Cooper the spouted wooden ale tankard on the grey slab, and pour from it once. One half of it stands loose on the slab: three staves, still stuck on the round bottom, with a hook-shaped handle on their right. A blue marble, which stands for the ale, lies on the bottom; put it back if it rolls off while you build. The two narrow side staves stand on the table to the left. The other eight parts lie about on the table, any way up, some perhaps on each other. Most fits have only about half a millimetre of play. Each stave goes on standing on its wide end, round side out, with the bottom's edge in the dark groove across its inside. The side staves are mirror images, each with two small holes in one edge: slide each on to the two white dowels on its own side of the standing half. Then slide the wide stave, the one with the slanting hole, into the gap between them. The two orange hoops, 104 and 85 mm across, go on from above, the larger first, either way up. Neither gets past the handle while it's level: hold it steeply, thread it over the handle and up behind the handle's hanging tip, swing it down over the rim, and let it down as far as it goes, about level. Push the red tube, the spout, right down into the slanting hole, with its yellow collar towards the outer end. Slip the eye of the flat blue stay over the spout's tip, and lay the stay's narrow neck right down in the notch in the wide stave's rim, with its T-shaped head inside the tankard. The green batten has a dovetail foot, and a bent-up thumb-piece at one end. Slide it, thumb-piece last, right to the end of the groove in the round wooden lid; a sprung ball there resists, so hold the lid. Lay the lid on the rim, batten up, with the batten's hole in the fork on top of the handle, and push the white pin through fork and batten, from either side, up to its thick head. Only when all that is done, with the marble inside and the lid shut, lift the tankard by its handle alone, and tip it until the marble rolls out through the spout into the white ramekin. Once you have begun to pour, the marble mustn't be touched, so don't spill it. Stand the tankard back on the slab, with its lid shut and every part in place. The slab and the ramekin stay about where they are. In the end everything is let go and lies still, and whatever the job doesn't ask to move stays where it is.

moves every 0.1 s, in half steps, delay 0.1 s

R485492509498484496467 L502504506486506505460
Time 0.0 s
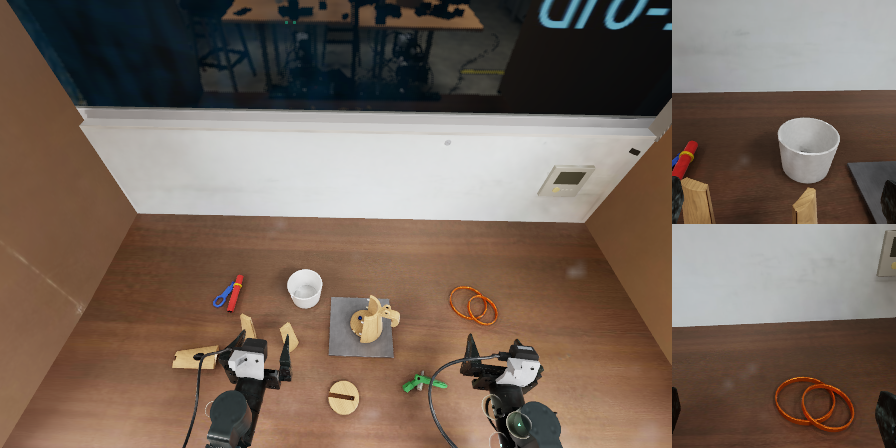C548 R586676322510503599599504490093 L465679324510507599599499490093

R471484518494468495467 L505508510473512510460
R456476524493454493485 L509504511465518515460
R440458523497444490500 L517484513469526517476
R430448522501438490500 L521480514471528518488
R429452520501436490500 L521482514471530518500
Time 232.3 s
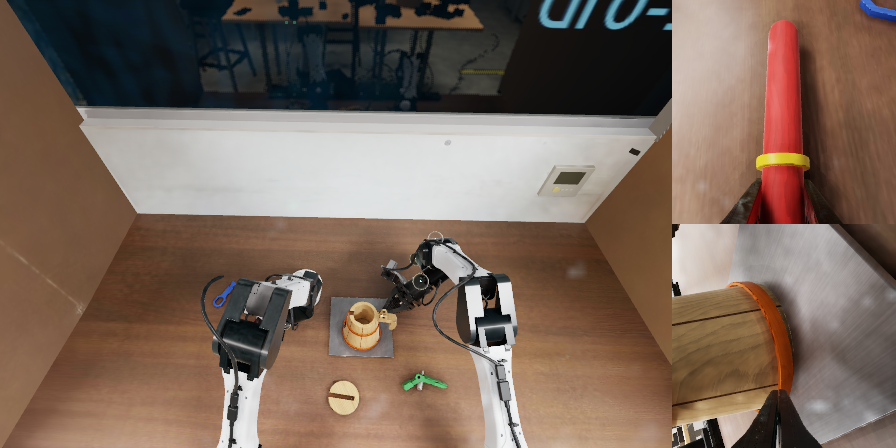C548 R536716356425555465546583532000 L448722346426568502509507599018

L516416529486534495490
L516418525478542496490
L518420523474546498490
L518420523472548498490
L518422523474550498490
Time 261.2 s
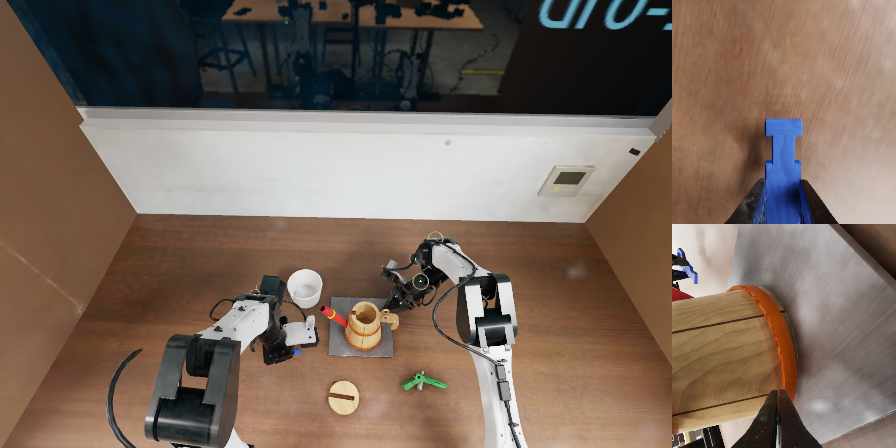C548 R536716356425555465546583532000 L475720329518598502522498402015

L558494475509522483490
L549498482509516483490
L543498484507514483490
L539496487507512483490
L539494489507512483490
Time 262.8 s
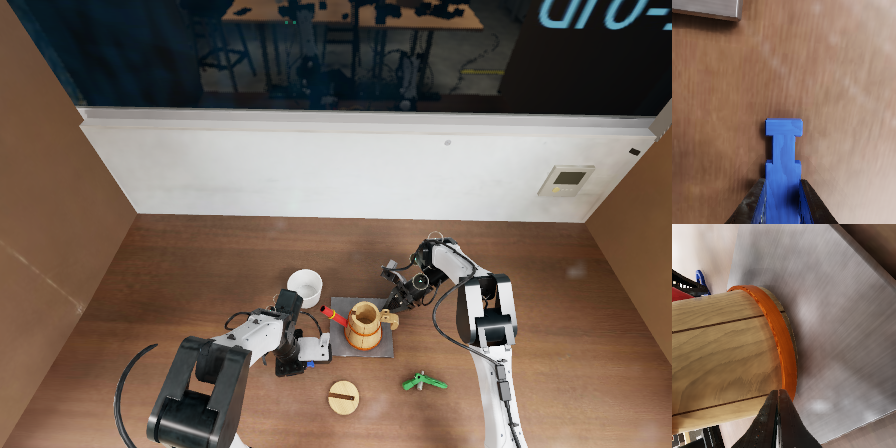C548 R536716356425555465546583532000 L482724325521598504510502401015

L519502486499506490490
L519502486499506490490
L519502486499506490490
L519502486499506490490
L519502486499506490490
L519502486497506490490
L519502486497506490490
L519502486499506490490
L519502486499506490490
R497472508512498501500 L517502489497506492514
R493444517524494502500 L513500489497504492512
R492432521528494502500 L513500489498504494509
R488408529542492502500 L509500487498504496500
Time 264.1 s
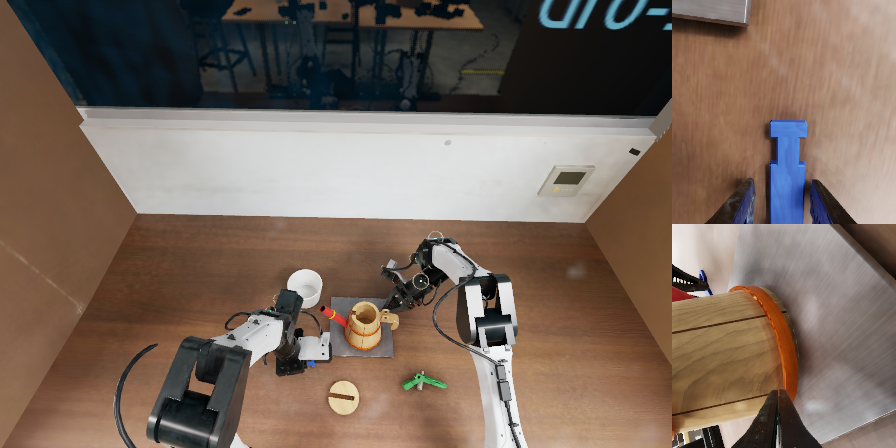C548 R536715356424556465545583533000 L483724325522597505510503401026

R483392532552488502500 L505498490498502496500
R482408526544490502500 L505500490
R477414516544486500534 L503498492498502498500
R473420512546484500534 L499498494498500500500
R464416507552480498519 L496474494
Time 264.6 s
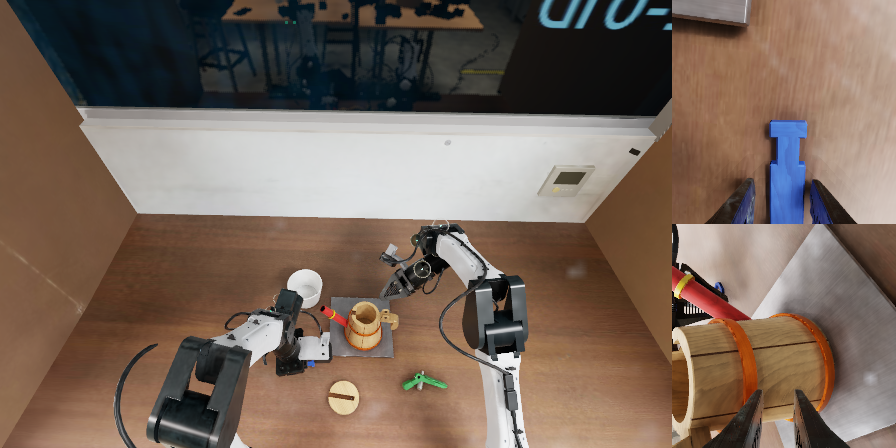C548 R533702360425561475542574553024 L483724325522597505510503401026

R458410502556478497500 L491452493
R455418492554478497500 L484426503
R454432482550478496500 L484402523513502493500
R460450477542480495500 L471394535519502492500
R466460477536482493500 L460400529517504493500
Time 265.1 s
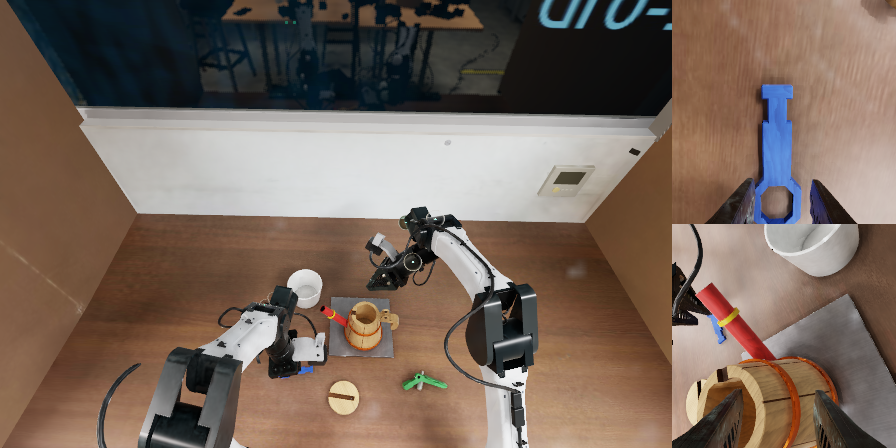C548 R524688360427567487533551580033 L478717321518598497511495401026

R470464480532484493500 L454406524515506493500
R483472487524490496500 L472426524517506493500
R479472484526488496500 L472426524519508492500
R474472480530488496500 L465418517515508493500
R464466475534484495500 L455408518515506493500
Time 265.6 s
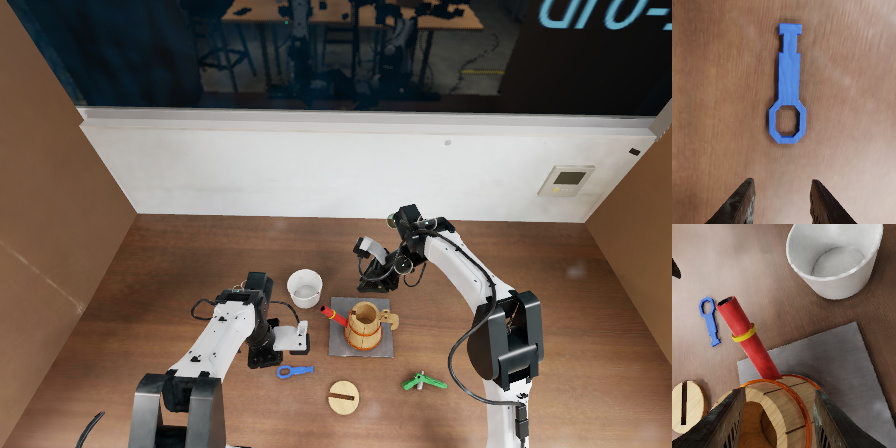C548 R518685358430571492526536589033 L469705321518598497512495401026

R474468478526488496500 L472424522519508492500
R474472478526488498500 L471424518519508492500
R472478478528488498500 L465418511515508493500
R465478471530486496500 L453408514518506495500
R474476474524490496500 L469426519518506495500
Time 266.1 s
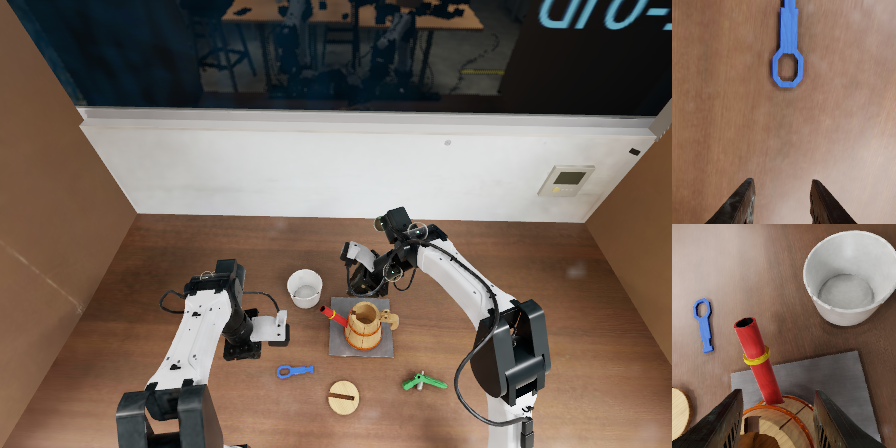C548 R511683354431572497518521596033 L459694322519598497512495401026

R474480472524490496500 L471428514518508495500
R469486470526490496500 L465424509514508495500
R461490463530486496500 L453416512514506495500
R471488468524490496500 L469436513514506495500
R471496462524490496500 L487462513514508495500
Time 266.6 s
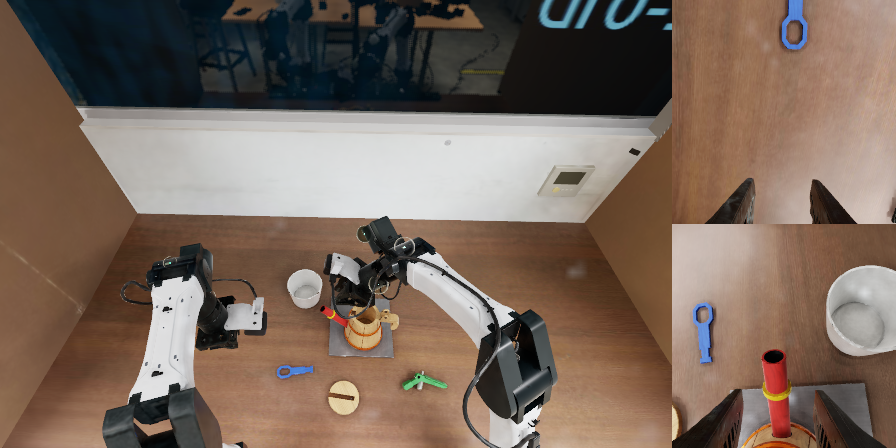C548 R502683348432573501509507599033 L449681322519598500512497401026

R466506457526488496500 L503476508510506495500
R459514445526486494500 L506480505510504495500
R463528441519488490500 L506478505510502495500
R471536446515492489500 L506478505510502495500
R478542452513494489500 L506478505510502495500
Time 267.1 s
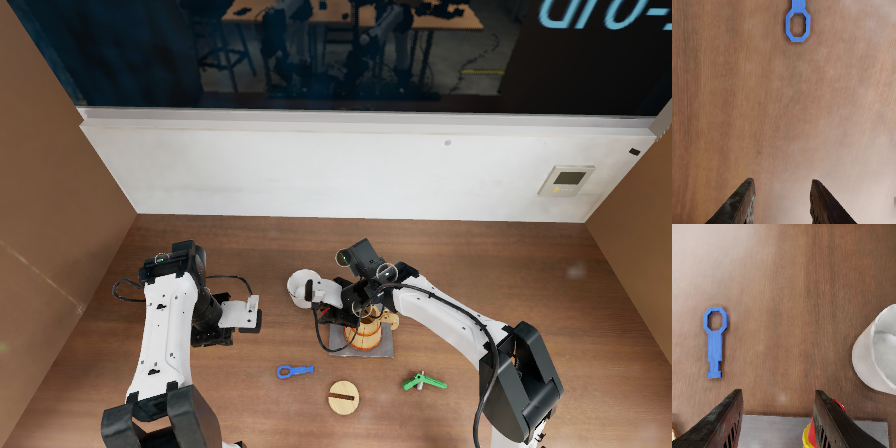C548 R494689337434575503498495600033 L448680323519598500510498401026

R488548455509498487500 L506480505510502495500
R496552456503500486500 L506484503508500495500
R501550462501502486500 L506488501506500496500
R500532478501504490500 L504490500
R502532482499506490500 L502494500
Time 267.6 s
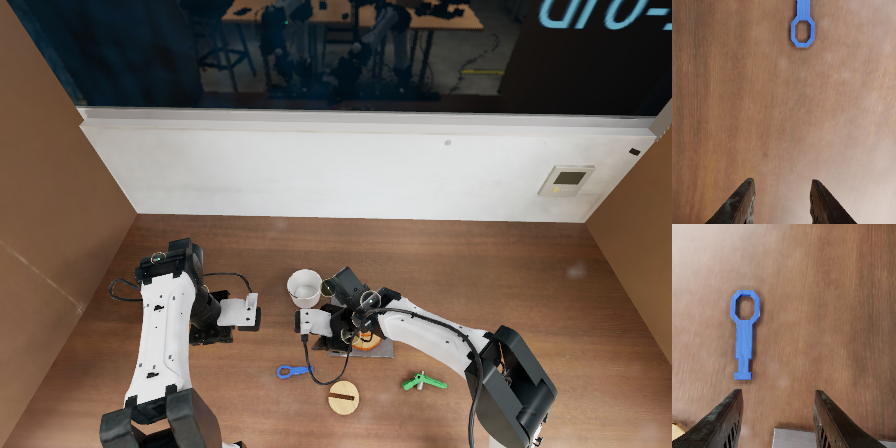C548 R491701327440580500492494600033 L448678324521598503509501400026

R505534486497506490500
R507542483495506488500
R505542484493506489500
R505542486493506491500
R505540488493506491500
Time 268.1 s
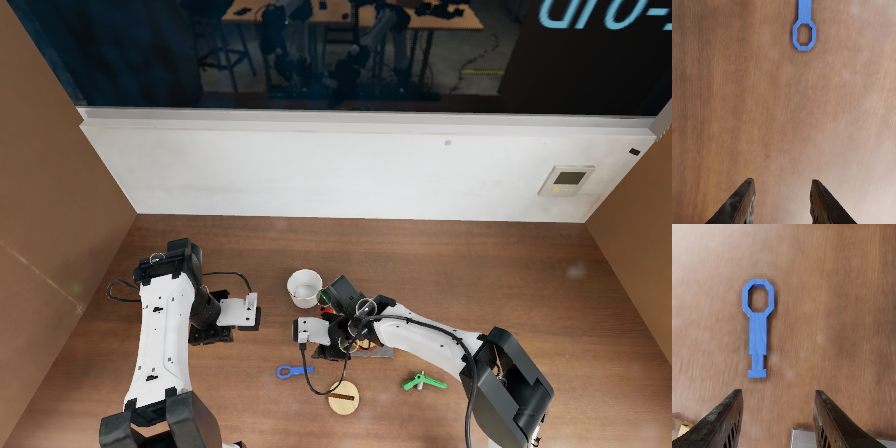C548 R491705324444583499493496600033 L448677324522597504509502400026

R505536490495504490500
R505536490495504490500
R505536488495504490500
R507536487495504492500
R505530490497504492500
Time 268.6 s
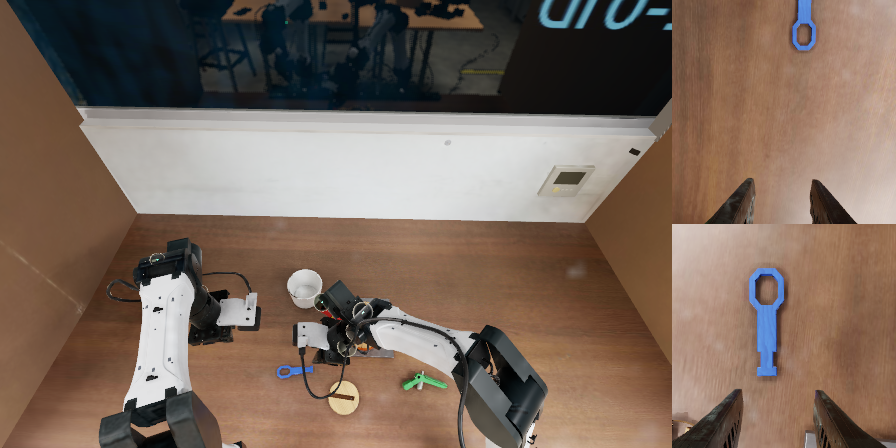C548 R491708323446584498493499600033 L448677324522597504509502400026

R505524494498504494500
R504520496498504494500
R504520496498504494500
R504518496498504494500
R504518496
R504516498
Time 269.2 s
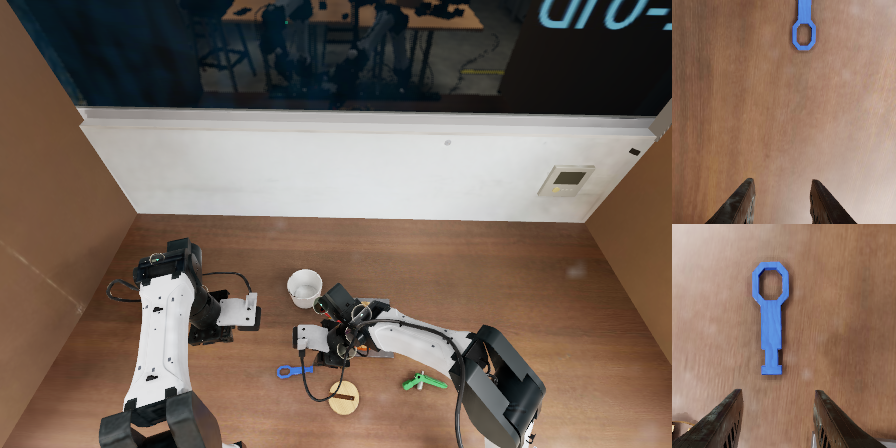C548 R492710322447585497494500600033 L448677324522597504509502400026

R504510498
R502506500
hold
hold
hold
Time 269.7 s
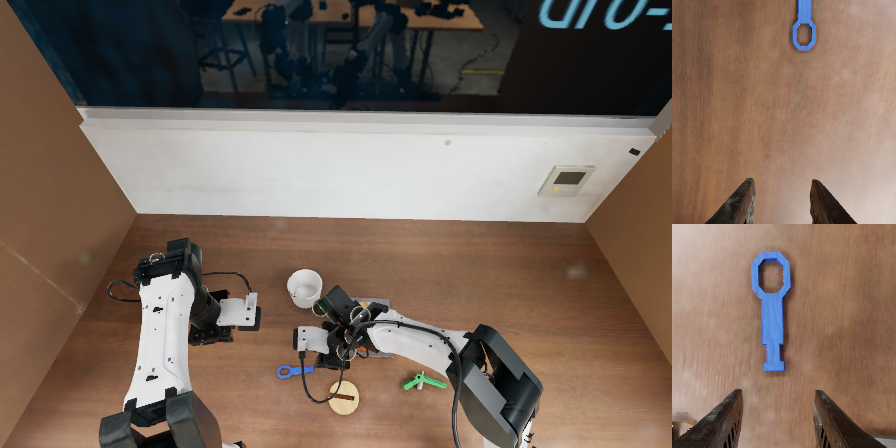C548 R492712322449586497496501600033 L448677324522597504509502400026

hold
R488504495500496500500
R475508492502492500500
R465510491502490502500
R458504500504490504500
R454504508506494505500
R453506512507496507500
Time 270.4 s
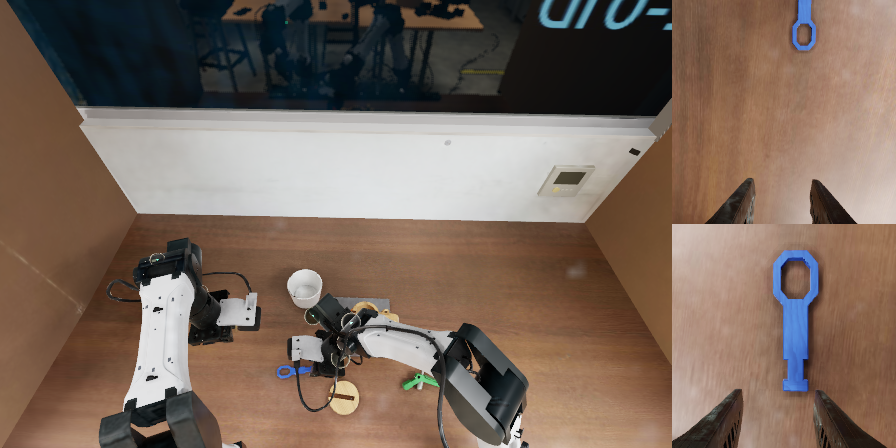C548 R489717318451587493491503600033 L448677324522597504509502400026

R465500513504498506500
R471502512
R469500517504500506500
R471496514504500506500
R475496512504500506500
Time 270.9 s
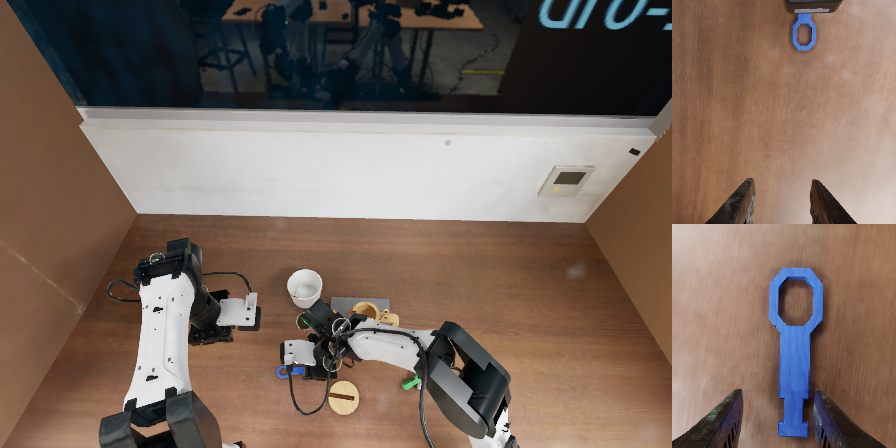C548 R485722318451587493490502599033 L448677324522597504509502400026

R475494514504502506500
R475496514504502506500
R477496512
R477494514504500504500
R479498512
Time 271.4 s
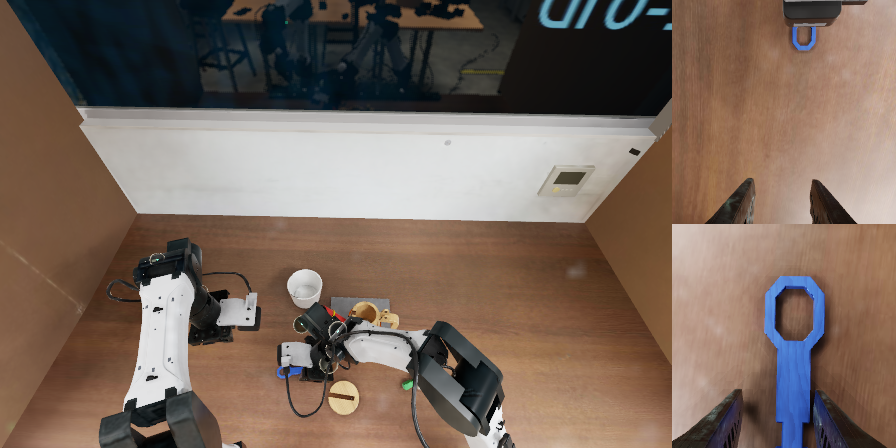C548 R483725318450586494490502599033 L448677324522597504509502400026

R479504512
R485504509
R489504509
R493504507
R493504507
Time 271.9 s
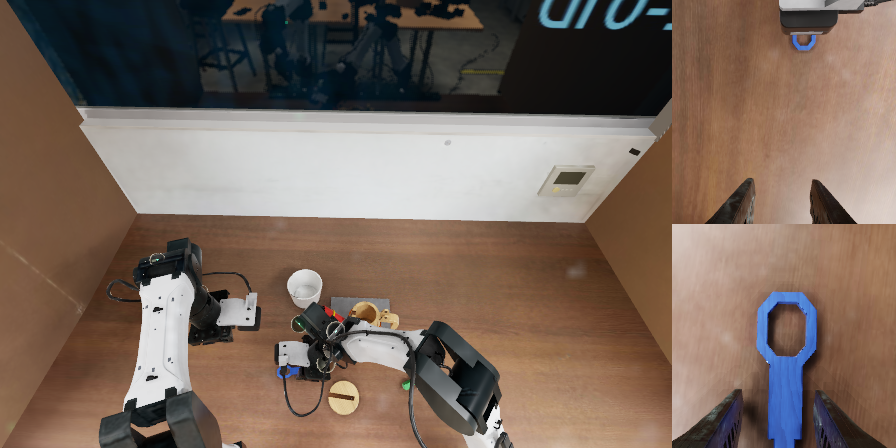C548 R481725319449586494490500599033 L448677324522597504509502400026

R493504507
R493504507
R495502506
R497504506
R498504504
hold
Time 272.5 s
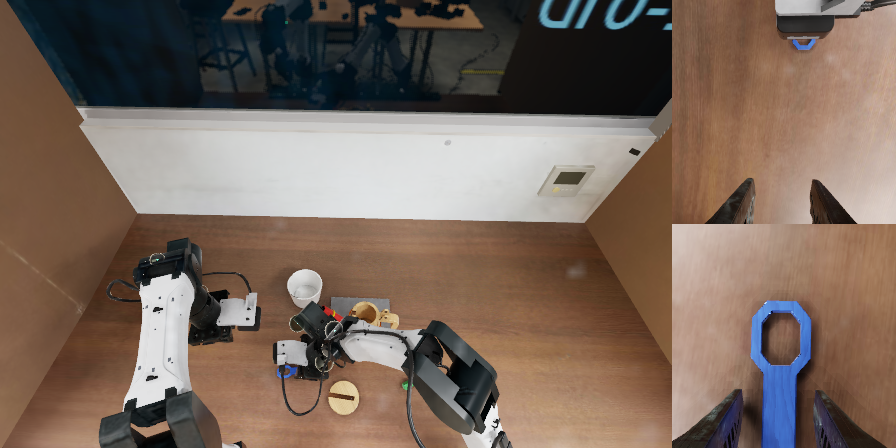C548 R480725319448585494490500599033 L448677324522597504509502400026

hold
hold
hold
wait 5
R502502500500500500467
R502502500500500500467
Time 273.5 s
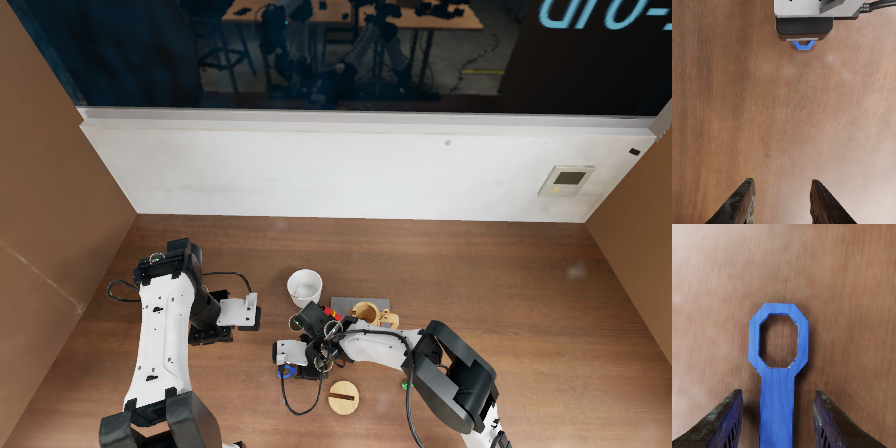C548 R479725319448585494489500599024 L448677324522597504509502400026

R504502502500502498486
R504502502500502498486
R504502502500502500486
R504502502
R504502502
R504502502
R504502502
R504502502
R504502500
R504504500
R504502498
R504504498
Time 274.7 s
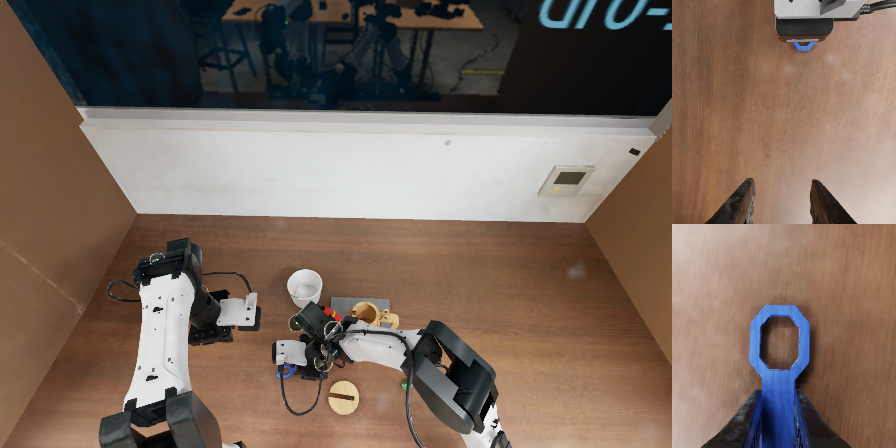C548 R479724319448585494490500599015 L448677324522597504509502400026

R504502498
R504502498
R504502498
R504502496
R504504498
R504502498
R506474499
R508446499
R517408517502502498490
R523372536504506502490
R521340564509508511490
R495350565514506521490
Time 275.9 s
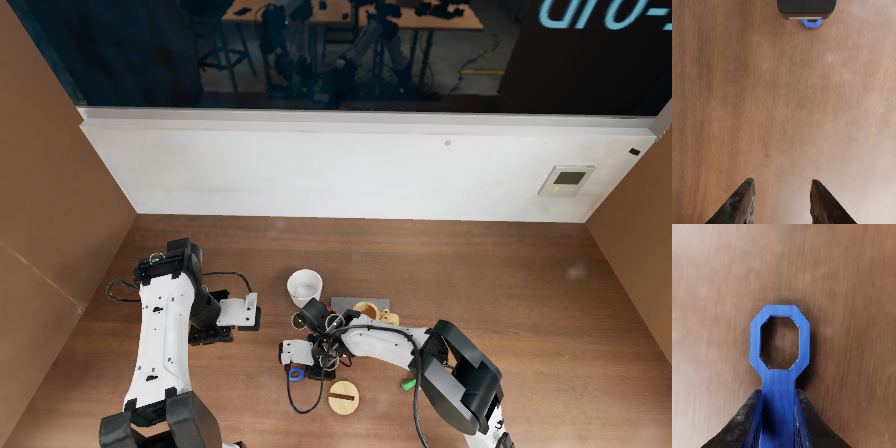C548 R487722319459591490494508599015 L448677324522597504509502400026

R492336567518504527490
R507336566514504523490
R502358550512500521490
R508346568516504525490
R520346569514504521490
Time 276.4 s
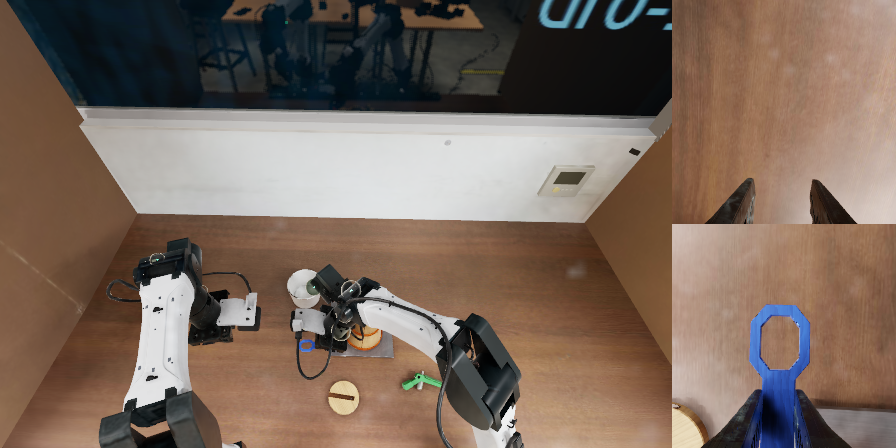C548 R493707330459591495503506600015 L448677324522597504509502400026

R508362553514502523490
R516362567516504523490
R516390551512502519490
R508408547514500521490
R505434536512498519490
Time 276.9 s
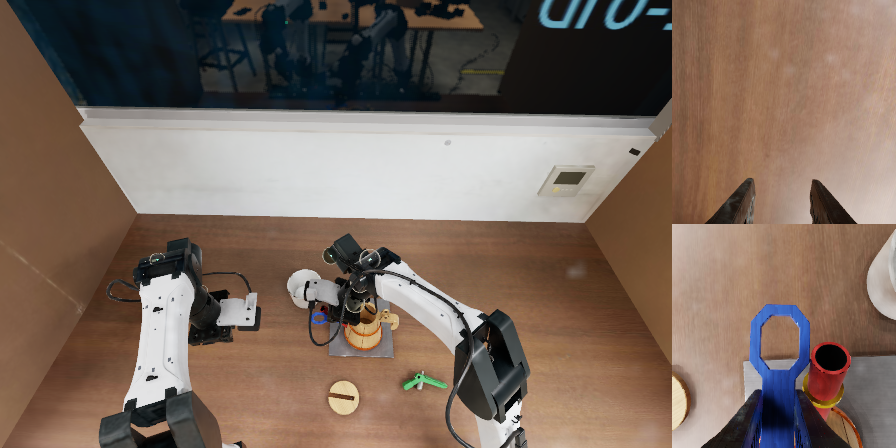C548 R501694342458591501510504599015 L448677324522597504509502400026

R500444524507496517490
R493444517507496517490
R489452513507494517490
R485458509507494517490
R485464507507494515490
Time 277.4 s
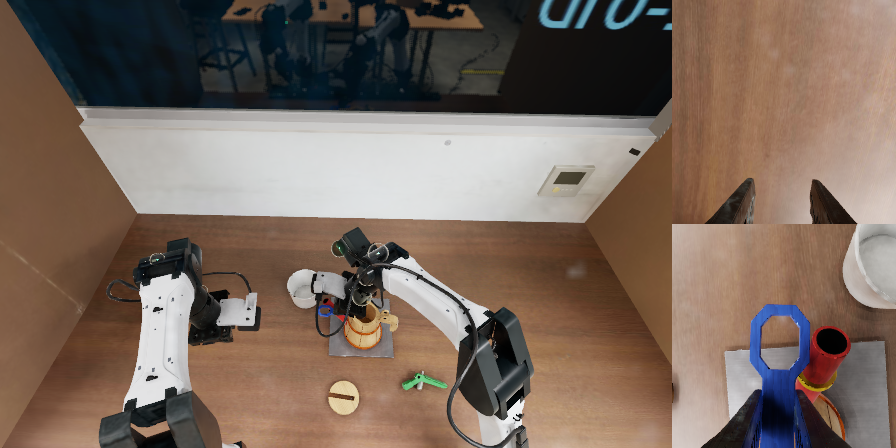C548 R504693345458590503512503599015 L448677324522597504509502400026

R486470503505494516490
R488478499503494514490
R490476499501494514490
R490470499503494514490
R488466501503494514490
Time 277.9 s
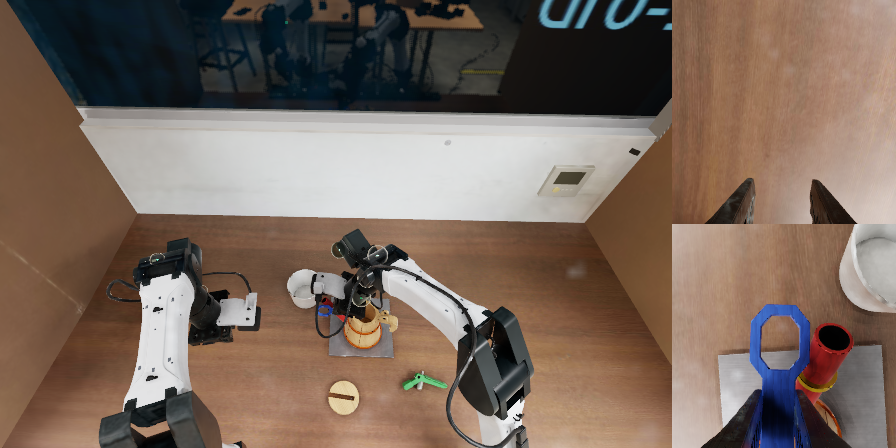C548 R503695346457590504512501599015 L448677324522597504509502400026

R488464499503494514490
R488462501503494514490
R488462501503494514490
R488464501503496514490
R488466499503496512490
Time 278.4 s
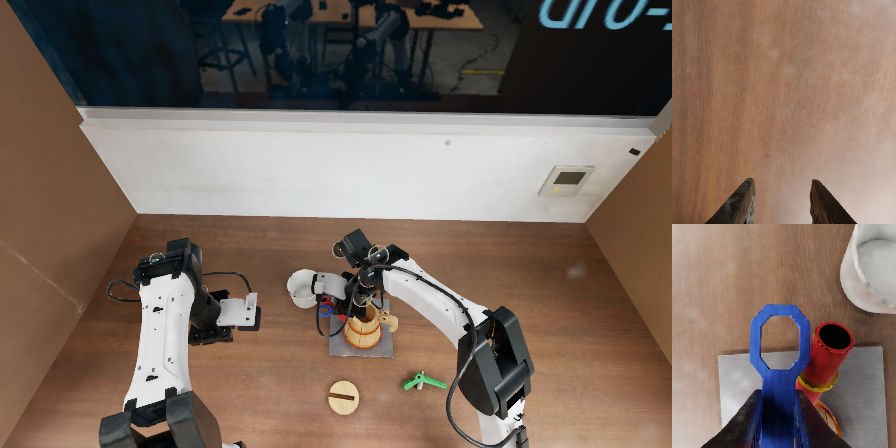C548 R503695346455589503511502599015 L448677324522597504509502400026

R488468501505498510490
R492470501505498508490
R494472502504500506490
R496476504504500504490
R498484504
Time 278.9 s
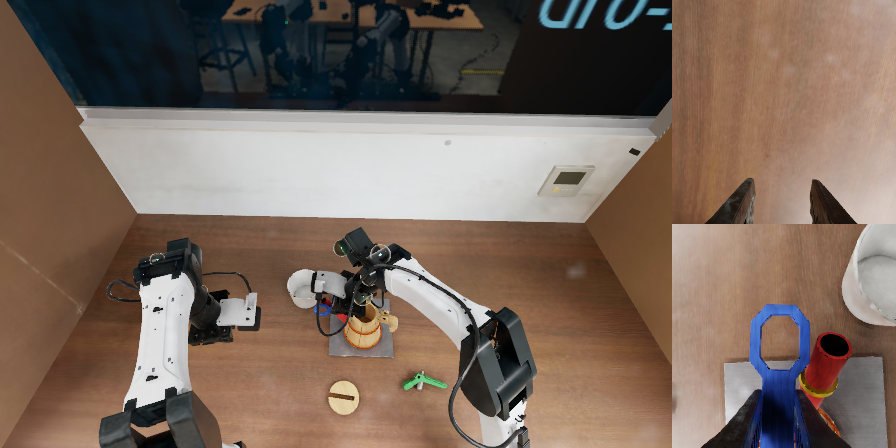C548 R502693345452588502509502600015 L448677324522598504509502400026

R500494502
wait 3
R503502508500508498490
R505502516500514498490
R506500520502520498490
R508500525502524498490
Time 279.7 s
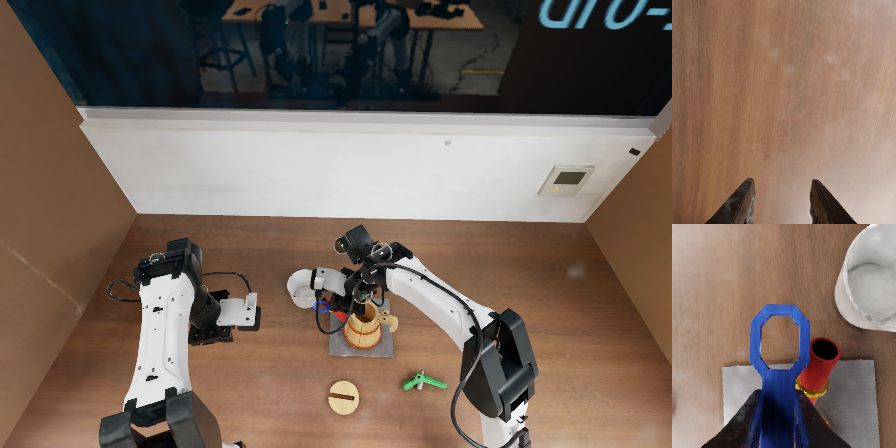C548 R502691346451587504510501599015 L448677324522598504509502400026

R510502525502524498490
R512504525502524496490
R512504521502522496490
R511506515500518496490
R509506509500512496490
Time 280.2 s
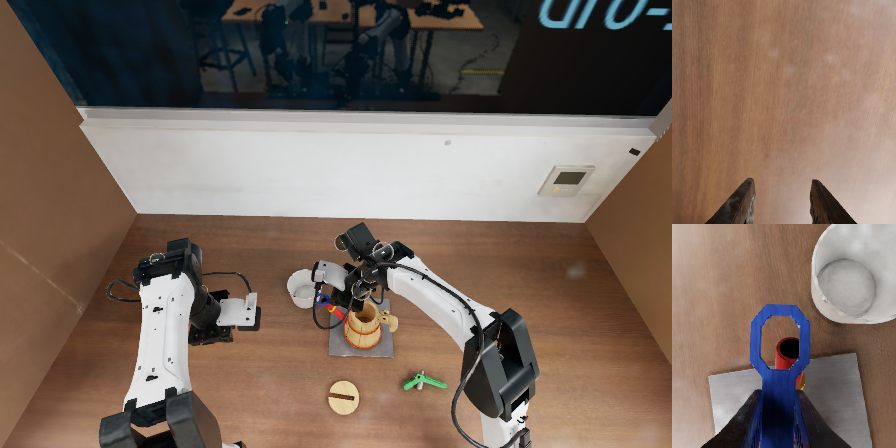C548 R502690350451587510521500598015 L448677324522598504509502400026

R509506507500510496490
R509506507502508496490
R507506507502506496490
R506506505
R504506502
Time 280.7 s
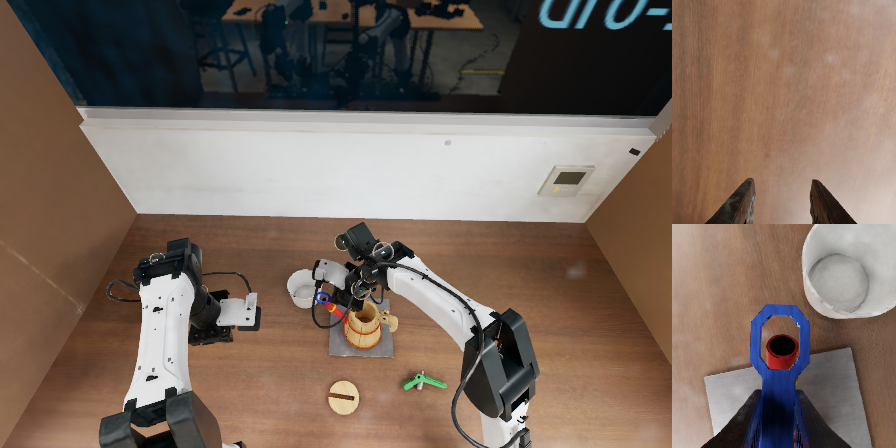C548 R502690351452587512525500597015 L448677324522598504509502400026

R504504500
R502504500
R502504498
R502504498
R502504498
R500504498
R500504496
R500504496
R500504496
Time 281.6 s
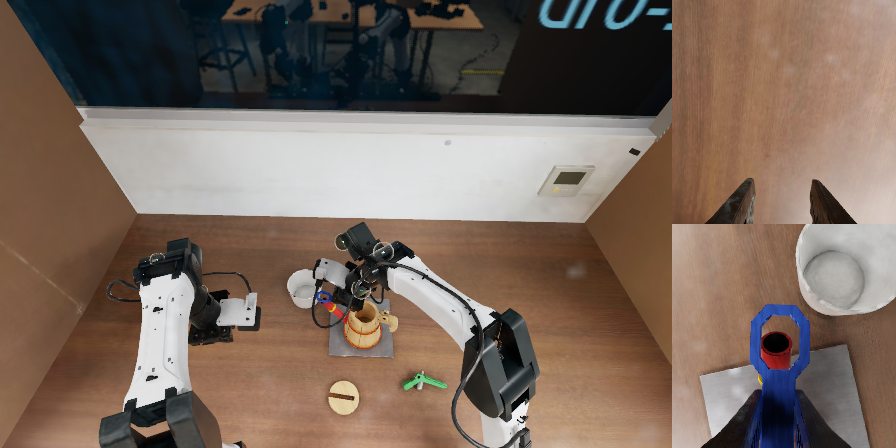C548 R503691351453587513526499597015 L448677324522598504509502400026

hold
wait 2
R500506498
R500510498
R500510496
R500504498
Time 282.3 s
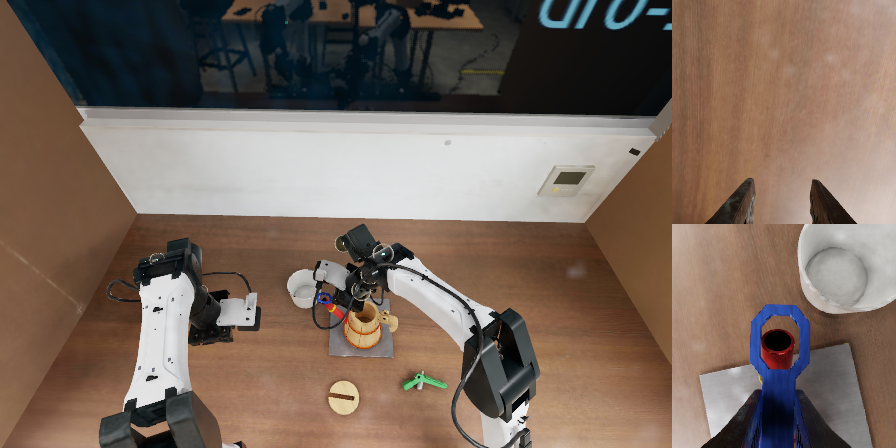C548 R503692351453588513526499597015 L448677324522598504509502400026

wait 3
R498502498
R498504498
R500508498498500498490
R500510496
R498510498498500494490
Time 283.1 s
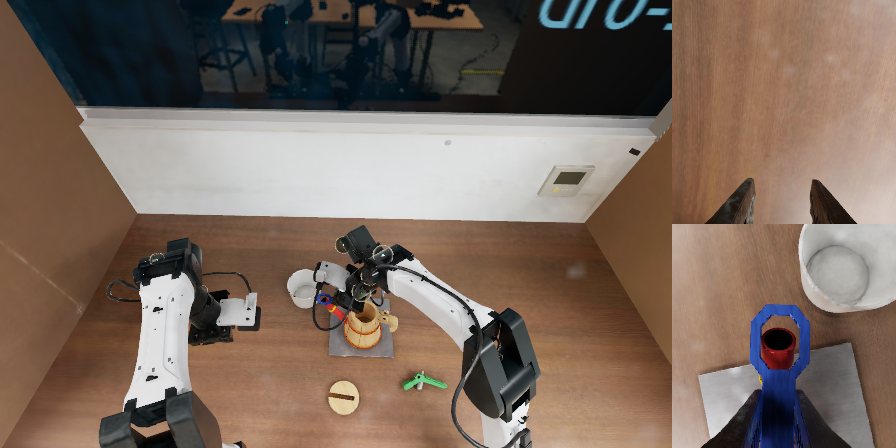C548 R503693351453588513526499597015 L448677324522598504509502400026

R498510498495500490490
R500510500495502488490
R495506508499502488490
R491514509497500488490
R489522507495500486490
R488528505493500485490
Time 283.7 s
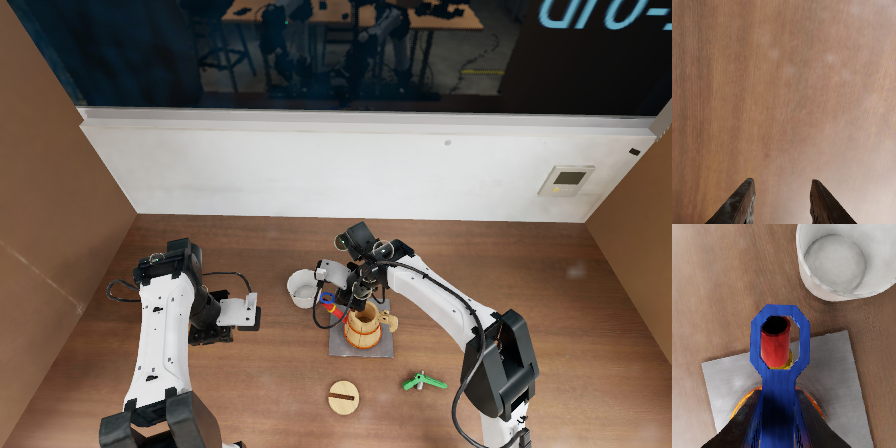C548 R505690351458590513527499596015 L448677324522598504509502400026

R490532505493500483490
R492530505495500484490
R494532504495500484490
R494530504495500488490
R490528505497500492490
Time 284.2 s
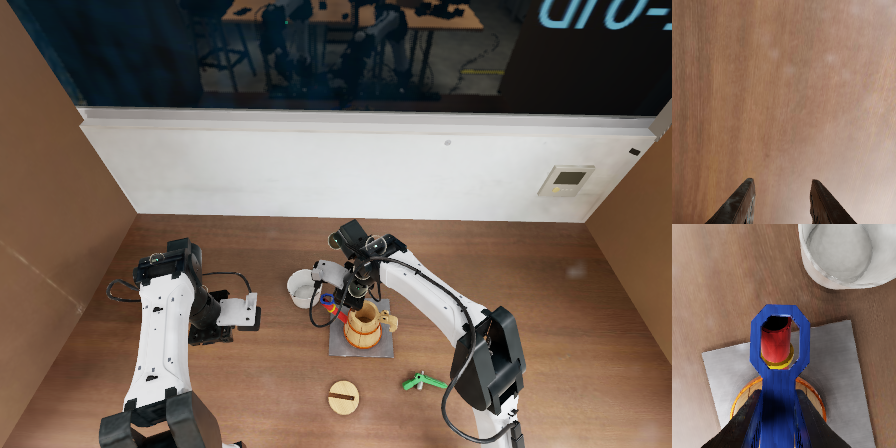C548 R505691351465593510527499596015 L448677324522598504509502400026

R490528503498500494490
R490528503496500494490
R492528503496500494490
R494524501496500494490
R498522498496500494490
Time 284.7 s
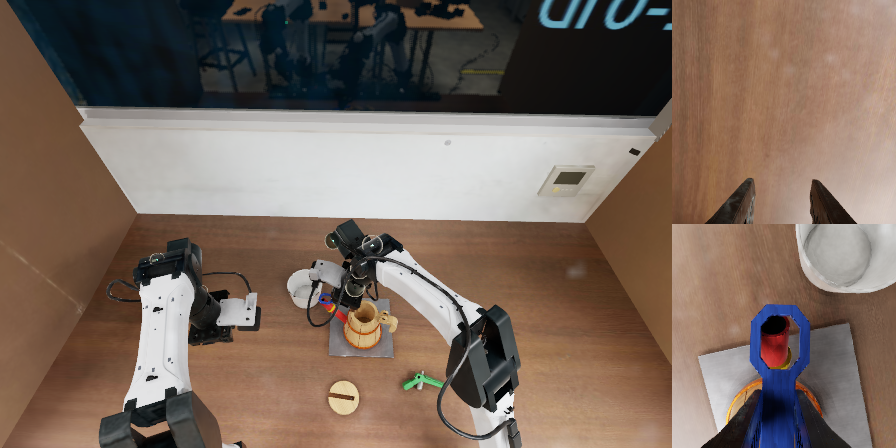C548 R504692351466593511527499596015 L448677324522598504509502400026

R502520498496500496490
R504510500
R502496500
R502492500
R502492500
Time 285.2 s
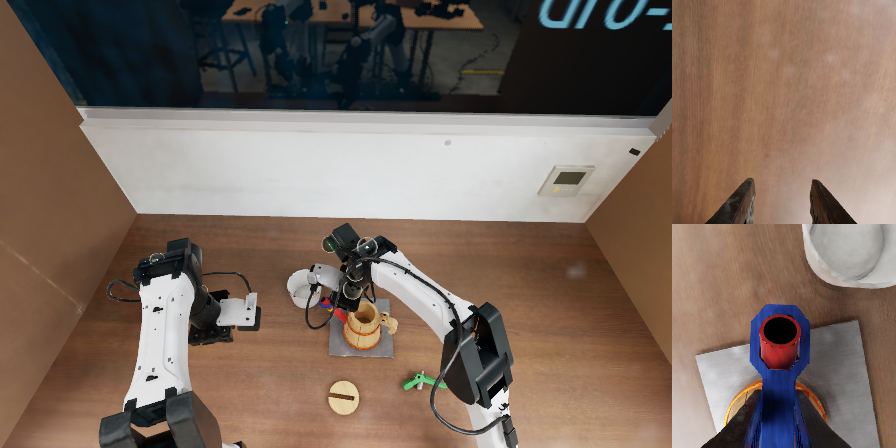C548 R504696351469595508527500596015 L448677324522598504509502400026

R502492500
R500492500
R500492498
R500492498
R500492498
R500492498
R500494498
R502494498502502504490
R504496496502502506490
R506494496503504508490
R508494495503504508490
R510496497501504508490
R514496499501504508490
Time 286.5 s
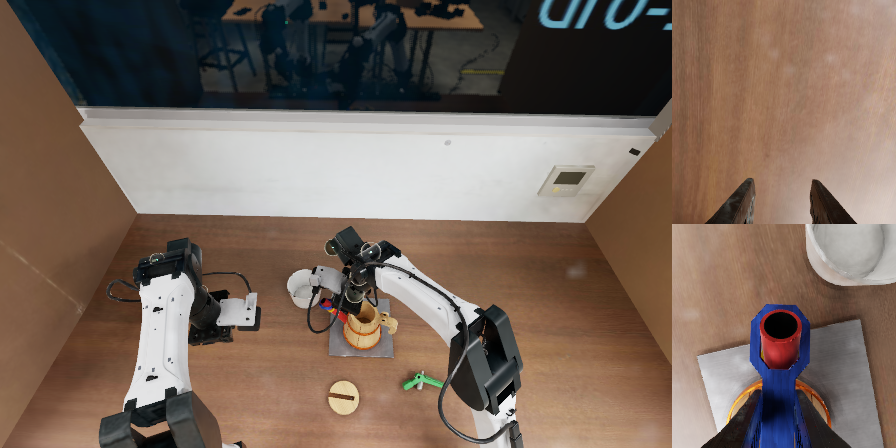C548 R504696350466594511527499596015 L448677324522598504509502400026

R516496499501502508490
R516496499501502508490
R508494499501500508490
R504496502
hold
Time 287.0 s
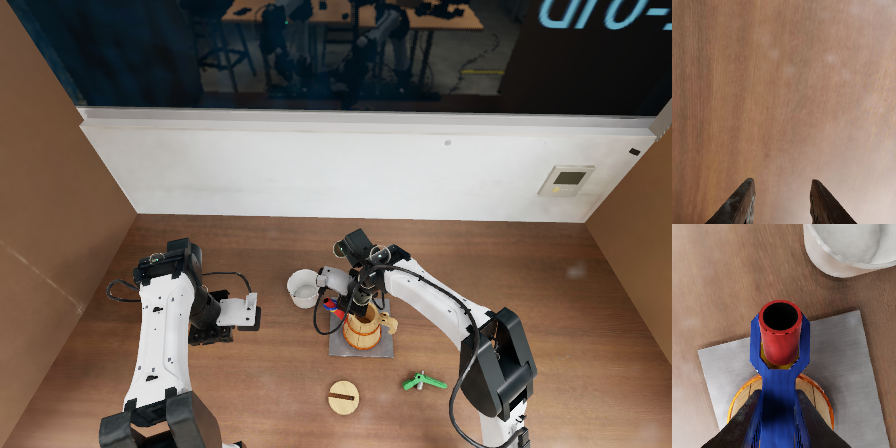C548 R507696349463592512529500596015 L448677324522598504509502400026

hold
R500496504
R500496504
R502496504
R500498502
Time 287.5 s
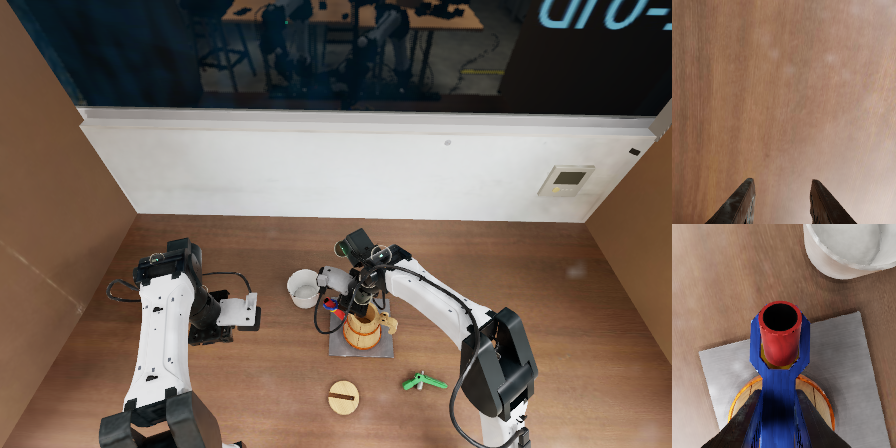C548 R507696349462592511529500596015 L448677324522598504509502400026

hold
hold
hold
hold
R500500500500500502490
